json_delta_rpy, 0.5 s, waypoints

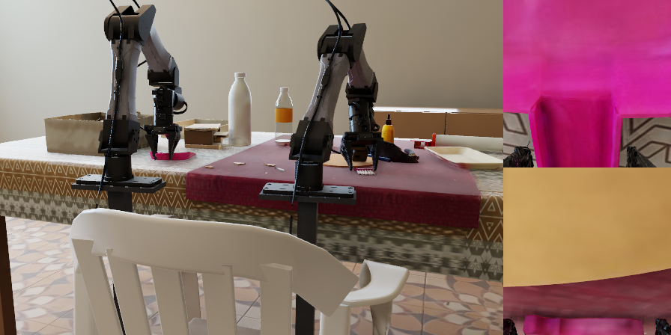R 275 -353 14, -53 -10 -84, 19 -98 0, 64. L 273 227 22, -16 -1 -99, 11 -99 -1, 45. Camera -1063 -323 261, 96 20 -19, 21 -98 0

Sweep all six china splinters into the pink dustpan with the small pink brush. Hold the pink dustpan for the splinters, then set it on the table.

{"right": {"position": {"x": -0.4, "y": 1.1, "z": -5.0}, "rotation": {"roll": 1.0, "pitch": -0.2, "yaw": -0.5}, "grip": 0.08}, "left": {"position": {"x": 0.0, "y": -1.2, "z": 4.1}, "rotation": {"roll": 0.2, "pitch": -0.4, "yaw": 0.0}, "grip": 0.00}}
